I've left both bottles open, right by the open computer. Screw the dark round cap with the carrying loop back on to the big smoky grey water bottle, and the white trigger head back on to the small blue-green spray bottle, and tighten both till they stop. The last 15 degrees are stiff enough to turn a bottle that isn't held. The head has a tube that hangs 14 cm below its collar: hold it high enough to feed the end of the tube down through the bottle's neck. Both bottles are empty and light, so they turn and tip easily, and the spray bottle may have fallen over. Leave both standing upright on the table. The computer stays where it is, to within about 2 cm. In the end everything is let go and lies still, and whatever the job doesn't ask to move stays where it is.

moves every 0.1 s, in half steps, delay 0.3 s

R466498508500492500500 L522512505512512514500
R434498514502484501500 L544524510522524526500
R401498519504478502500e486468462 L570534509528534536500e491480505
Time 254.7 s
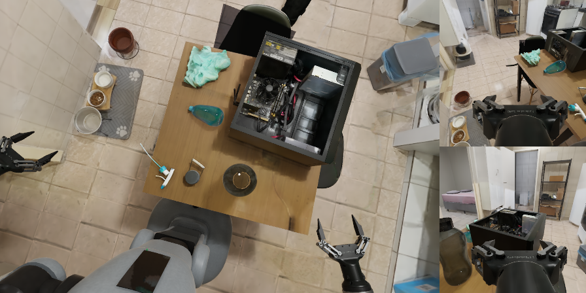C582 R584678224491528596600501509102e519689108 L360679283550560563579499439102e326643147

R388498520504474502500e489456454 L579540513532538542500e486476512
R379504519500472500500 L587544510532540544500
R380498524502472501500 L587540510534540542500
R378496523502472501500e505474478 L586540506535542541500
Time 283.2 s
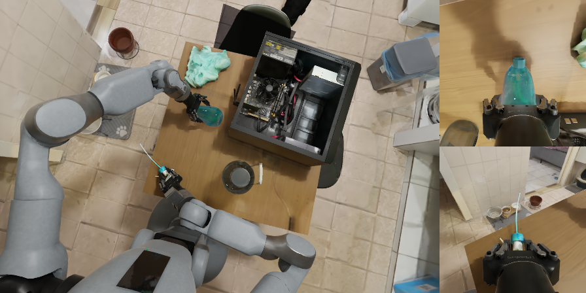C582 R434744261448565555573500569031e558689189 L483741321545587480538501592074e397623281

R505402530531450472490 L465472490454442490490
R511404535535446467490 L473480493454442492490
R511404535536446470490 L477488493452442495490e454504492
R511408537536448470490 L494484493452442495490e466500492
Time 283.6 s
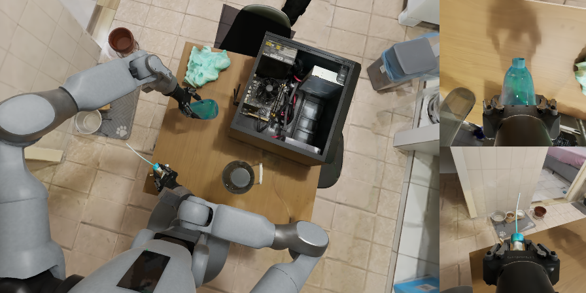C582 R433724265442564550551481584031e564672204 L477730321559578477501528596074e385619280

R514412540538450470490e506330552 L493486495451444497490
R523416544541450474490e507332529 L500486496451444497490
R534422553544452473490 L507488494451446499490
R547430559545458475490 L515486491449448498490e487490495
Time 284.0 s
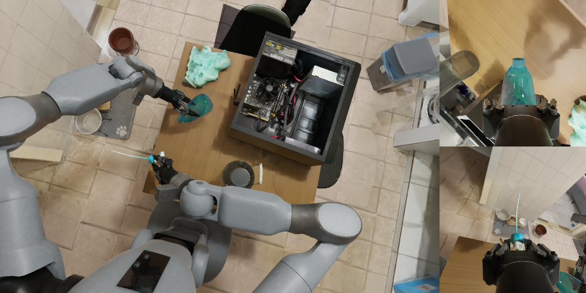C582 R434705271437565543509452587031e569640220 L474727321571567480463560571074e375620278

R552430563548458479490 L515486495450446496490e494480498
R561438567547460481490 L512490496450448501490
R566440571550462484490 L516490492448448500490
R573448574551462487490e533494451 L516490494447450497490
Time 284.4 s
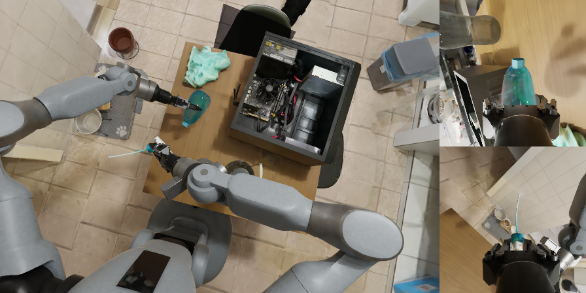C582 R440690280432562540471428562031e572616220 L476725322580559488444580523073e369621277

R577452575550462488490e532514455 L514492493445452497490
R575452579551464491490 L512496498443454496490
R572452577551464493490 L512498498442456493490
R565460573549462492490 L506504500439460490490
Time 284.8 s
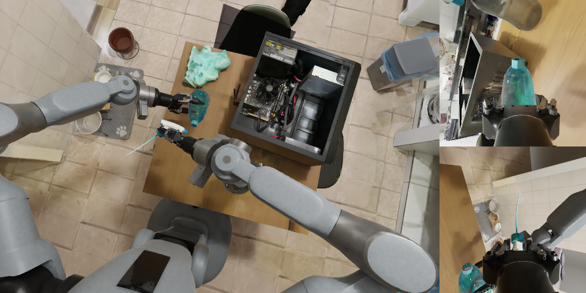C582 R453679293426554539448416518031e576610212 L479723322583555497447578466073e367620276

R561464571550462490490 L503508497436464488490
R550468566548460488490e488518523 L499512508435468484490
R537470561547458487490 L495514511436472478490
R526472556545458486490 L490526513438474477490
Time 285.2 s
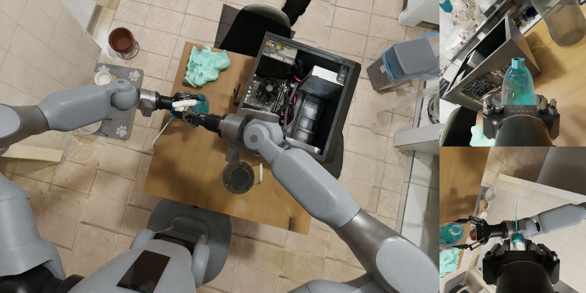C582 R465671306417546533445423469031e577612211 L480724321587549499470553421073e366625276

R522478552544456484490 L492530514441476475490
R511482548544456484490 L495532513458484482490
R504486543544456482490 L495536511472490488490
R500494537543456479490e437472558 L499534508489496495490
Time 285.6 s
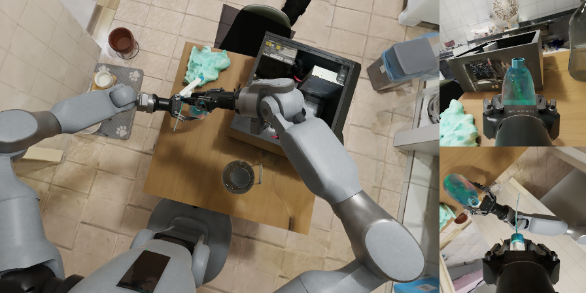C582 R470667314414547518456447428031e571613219 L479728322595531498494511401073e369636276

R495494537542456476490 L497542501
R496502535542456476490 L498522504
R494506534542456478490 L500510500
R498526525525474487490 L496508498
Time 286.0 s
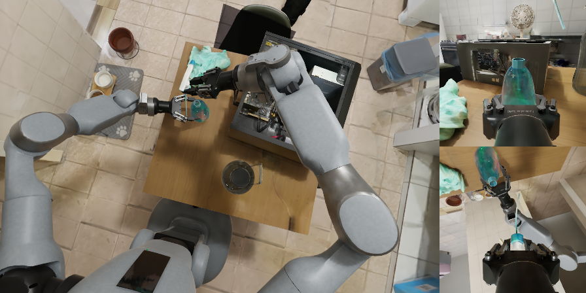C582 R470666321417556505480480404031e560609231 L479735323597525499499499400073e376642277

R498540514510490496490 L496508498
R505534504 L496508498
R502512501 L496508498
R499496502 L496508498
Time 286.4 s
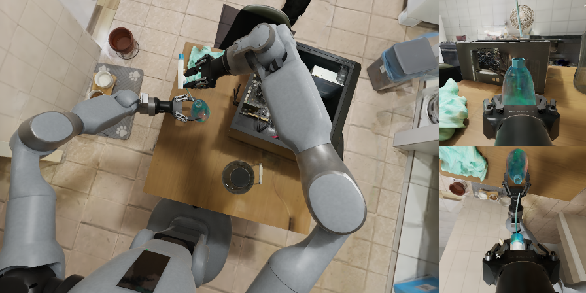C582 R469671325423564500501500400031e550608238 L479735324597525499499500400073e379642278

R499496502 L496508498
R499496502 L496508498
R499496502 L496508498
R499496502 L496508498
L496508498
L496508498
L496508498
L496508498
R504514500 L496508498
R510528502 L496508498
R513540501 L496508498
R513542499 L496508498
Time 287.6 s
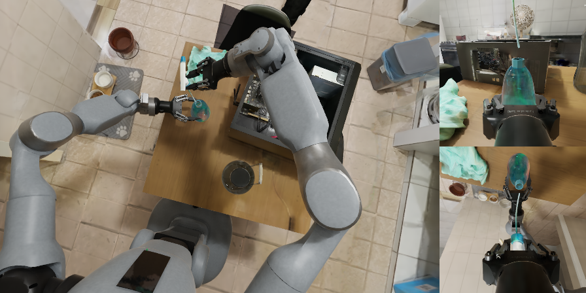C582 R469673326423564500501501400031e550610239 L479735324597525499499500400073e379642278

R512542496 L496508498
R513544495 L496508498
R518552494 L496508498
R519562491 L496508498
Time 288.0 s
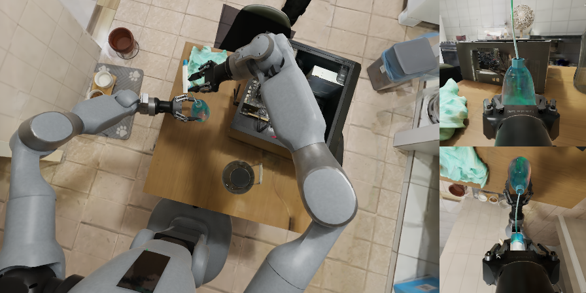C582 R470680326423564499502501400031e550614239 L479735324597525499499500400073e379642278

R519572491 L496508498
R519574491 L496508498
R514576493 L496508498
R513576495 L496508498
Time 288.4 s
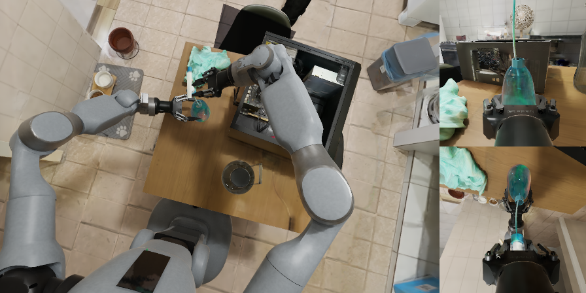C582 R473690325423564500502501400031e551619239 L479735324597525499499500400073e379642278

R508568497 L496508498
R502560501 L496508498
R502534501 L496508498
R503516499 L496508498
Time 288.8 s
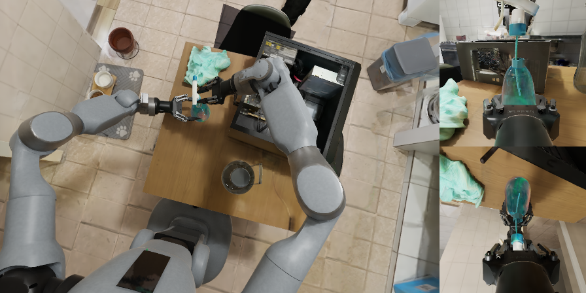C582 R475704324423564500501501400031e551625240 L479735324597525499499500400073e379642278

R502504501 L496508498
R503504499 L496508498
R503504499 L496508498
R503504499 L496508498
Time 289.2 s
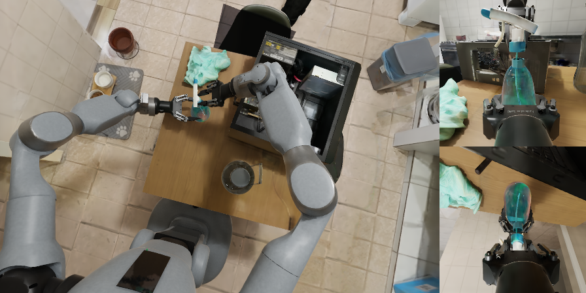C582 R475708324423564500501501400031e549628241 L479735324597525499499500400073e379642278

R501504498 L496508498
L496508498
L496508498
L496508498
L496508498
L496508498
R499506497 L496508498
R499512497 L496508498
R499516497 L496508498
R500516500 L496508498
R500518500 L496508498
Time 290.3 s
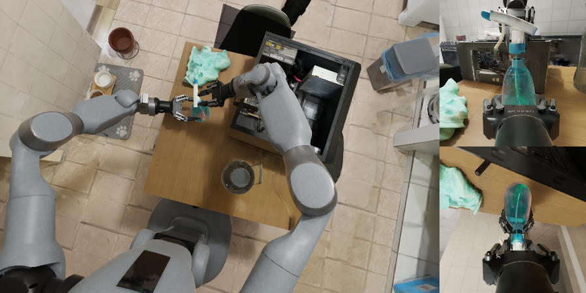C582 R475710324423564500501501400031e549629241 L479735324597525499499500400073e379642278

R500522500 L496508498
R498524499 L496508498
R497518501 L496508498
R497508501 L496508498
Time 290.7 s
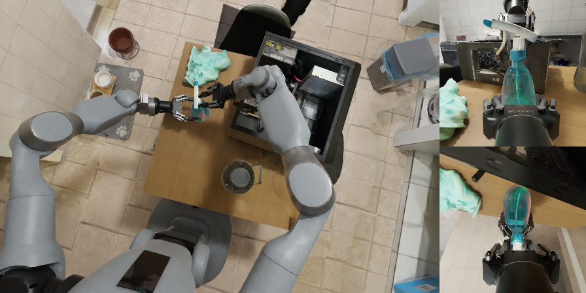C582 R475714324423564500501501400031e549630241 L479735324597525499499500400073e379642278

R496508498 L497508497
R496506498 L497506497
R496506498 L497506497
R496506498 L497508497
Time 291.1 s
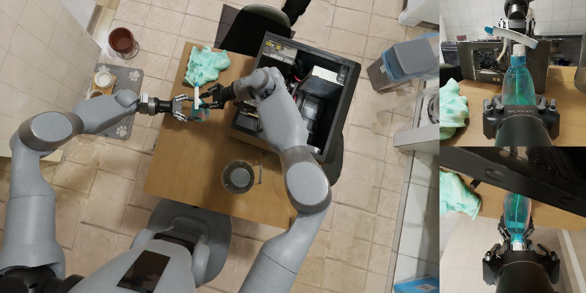C582 R475715324423564500501501400031e548632241 L479735324597525499499500400073e379642278

R497506497 L498508495
R497506497 L498508495
R498506499 L498508495
R499496497498498499490 L498508495
R499486497 L498508495
R500488500498510499490 L498508495
R500492500500520500490 L497508497
R500502496500524500490 L498508495
R498506495499526502490 L498508495
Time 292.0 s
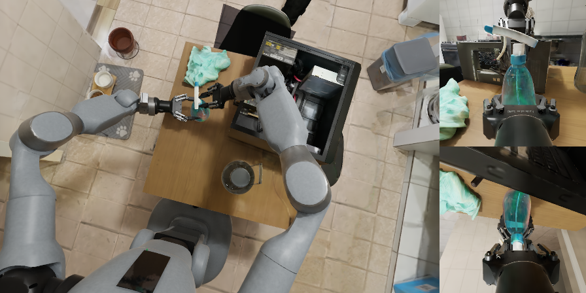C582 R475714324424565501498500400031e550631240 L479735324597525499499500400073e379642278

R498510495499526502490 L498508495
R498514495499524502490 L498508495
R498514495500516500490 L499508493
R499510493498522499490 L499508493
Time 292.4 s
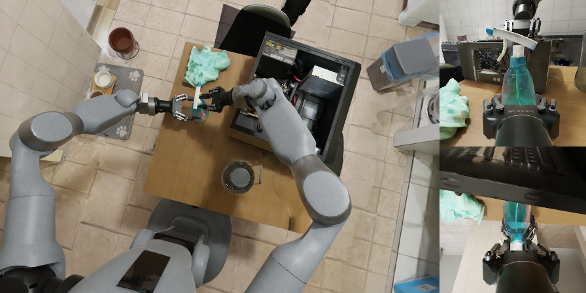C582 R475715325425564516479500402031e558628235 L479735324597525499499500400073e379642278

R500508496498534499490 L499506493
R499506491498538499490e541512459 L499506491
R499504491498538499490e535516463 L500506489
R498504490497538501490 L500508489
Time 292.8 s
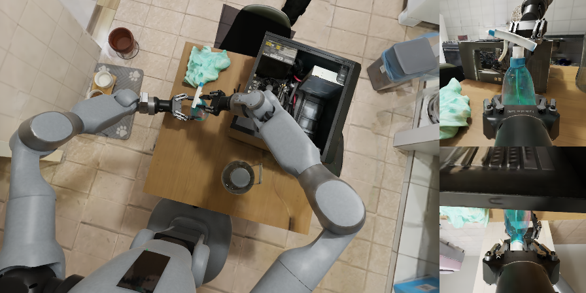C582 R475716326429564531460501408031e564628229 L479735325597525500500500400073e379642278

R499504491497538501490 L500506489
R499506491498538499490 L499506491
R499506491498538499490 L499506491
R499504491497536501490 L499506491
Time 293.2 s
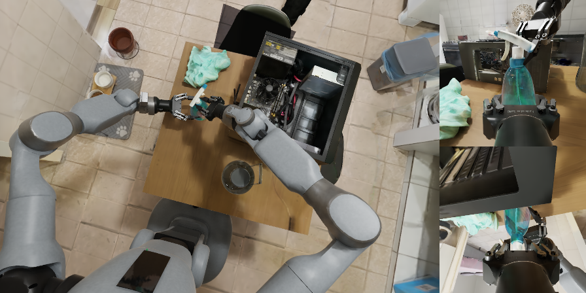C582 R475716326441564550435500424031e569630223 L479735325597525500500500400073e379642278

R499506493497536501490 L499506491
R499508493498538499490e491546501 L499506491
R499508493498538499490e484550508 L499506491
R496508494497520501490 L499506491
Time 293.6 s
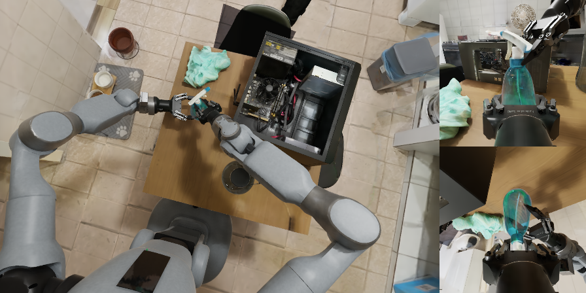C582 R476716326458564565416500446031e570635222 L479735325597525500500500400073e380642278

R496508494 L499506491
R500508496 L499506491
R500508496 L499506491
R500510496 L499506491
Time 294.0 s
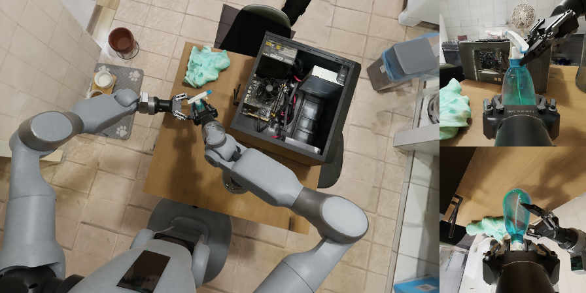C582 R476716326470564571408500460031e568641223 L479735325597525500500500400073e379642278

R500510496 L499506491
R500510496 L499506491
R500510496 L499506491
R500510496 L499506491
R500510496 L499506491
R500510496 L499506491
R500508496 L499506491
R500508496 L500504496498490499504
R500508496 L500502500498480499500
R500510496 L500502500498466499500
R500510496 L500502500498456499500
R499510493 L497502497496450498500
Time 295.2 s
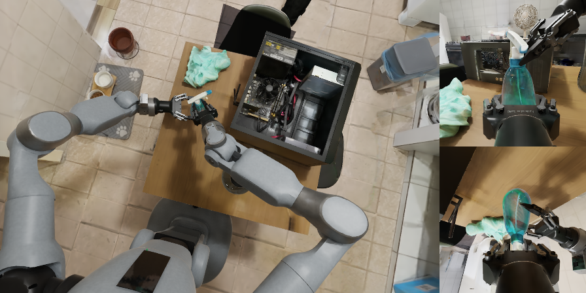C582 R476716326469564571408500460031e568641223 L479735325597525506507501400073e377640278

R499510493 L497502497496450500500
R500508494 L499502497496450500500
R500508494 L497504497496452498500e495516496
R502508496 L497504497496452498500e503528497
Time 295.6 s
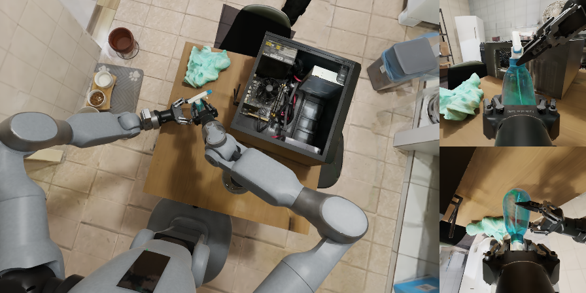C582 R476716326469564571408500460031e568641223 L479735327589524539540501408073e373637277

R502508496 L496504498496450498500
R503508497 L496504500496450500500
R503506497 L496506500496450500500
R503506497 L496506498498458499500
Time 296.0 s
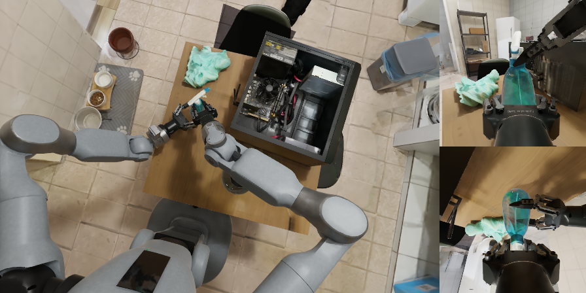C582 R475716326469564570408500460031e568641223 L478735327569524568570501428074e376639277

R505506498 L495506496498466499504
R504508500 L498506495498482499500
R504508500 L500508494
R505506498 L498508495
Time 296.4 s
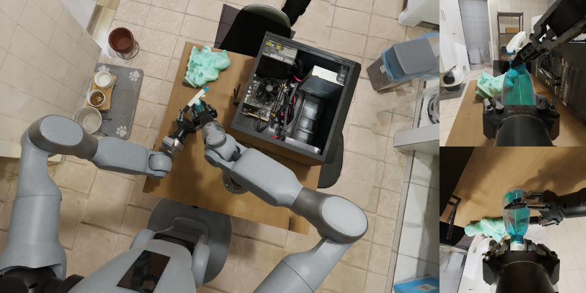C582 R475716325469564570408500460031e568641223 L477734329545524586588501453074e386643279

R505506498 L498508495
R504506500 L498508495
R503506499 L498508495
R505506498 L498508495
R505506498 L498508495
R504506500500510500490 L498506495497498501500
R504506500500518500490 L498506495
R500500500500500500490 L498506495
R500500500500500500490 L498506495
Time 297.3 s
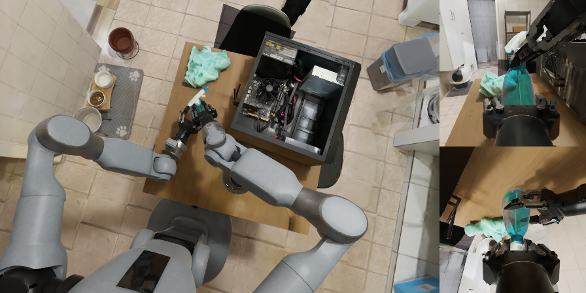C582 R475716326472564572407500464031e568641223 L477735329544525587589501455073e389643279

R506500500 L500506496
L498506495
L498506495
L498506495
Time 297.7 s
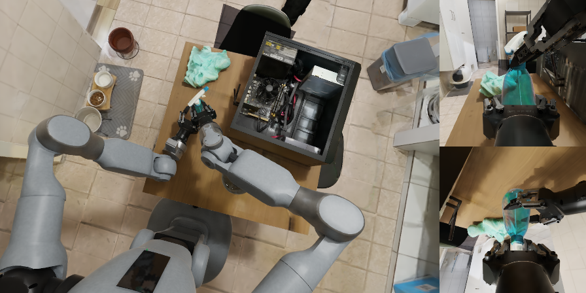C582 R475716325473564572406500465031e567642223 L477734328543525587589501455073e389643279

R502498501500500500514 L499504497497500501520
R502498501500500500513 L498500499499500502520
R507490494500502500513 L494492489497502503516
R508474490502502501505 L488484482492504503506
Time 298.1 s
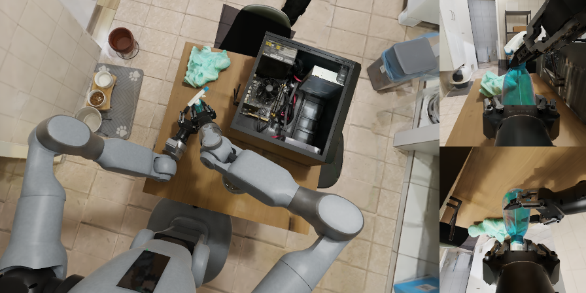C582 R475717325473564572406500465032e567642223 L477735328543526586589501455078e389643279

R513452475502498501500 L476472464488512504500e424464495
R517434464504496502500 L467466449485516505500e401454487
R521420461504492500500 L453456446482520506500
R518416456504486502500 L452448443484528508500
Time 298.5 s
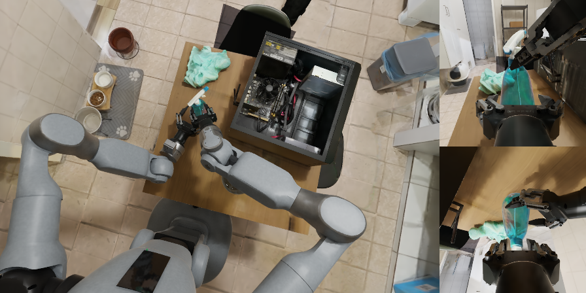C582 R476715321473565571406499465045e570640220 L475734323548532582586502449094e382637279

R514422467504488502500e539472447 L450456460489522506500
R514436476504492500500e528484458 L466466468492516503500e422454463
R503460488504496502500 L485480485495506502500e455480477
R504478502 L495486502
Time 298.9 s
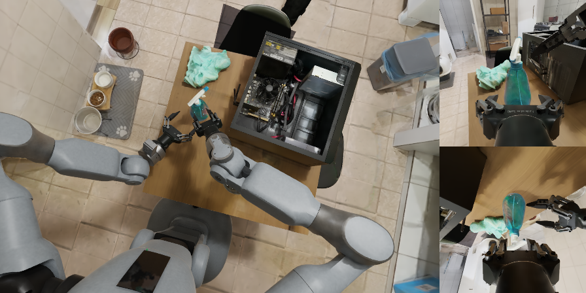C582 R481702311468565569409500458045e577634212 L465726312559543569576501435094e363625274

R500488504 L503490503
R502488505 L501492507
R501488507 L501492509
R502492505 L501492509
